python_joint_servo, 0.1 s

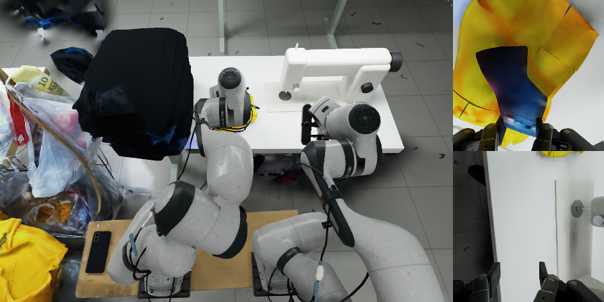R joints 14 -67 -31 -158 -33 123 -81, 359 -359 916, 50 -4 -87, 86 -7 50, 53. L joints 65 -38 -89 -122 -49 142 -143, 569 -84 820, 46 -10 -88, 55 81 20, 40. Camera -149 -38 1696, 48 1 -88, -2 -100 -2
right.servo_j([0.249, -1.161, -0.543, -2.749, -0.579, 2.153, -1.420])
right.gripper.move(0.053)
left.servo_j([1.128, -0.659, -1.558, -2.130, -0.848, 2.480, -2.500])
left.gripper.move(0.040)

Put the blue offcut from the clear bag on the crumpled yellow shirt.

left.servo_j([1.129, -0.659, -1.560, -2.131, -0.846, 2.480, -2.503])
left.gripper.move(0.000)
